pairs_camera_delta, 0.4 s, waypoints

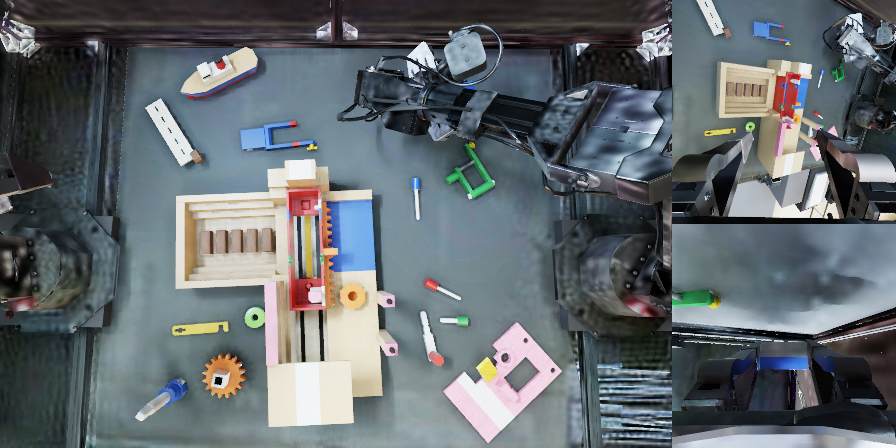R 221 -218 671, 83 -13 54, -25 -96 16, 40. L -254 -24 310, 49 -1 87, 85 -24 -48, 61. Camera 699, 0 -12 -99

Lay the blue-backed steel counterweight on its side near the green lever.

R: position x=+1 y=-2 z=+18 rotation rx=+2.9 ry=+0.9 rz=-0.1 grip=-40 | L: position x=+0 y=+0 z=+0 rotation rx=+0.0 ry=+0.0 rz=-0.1
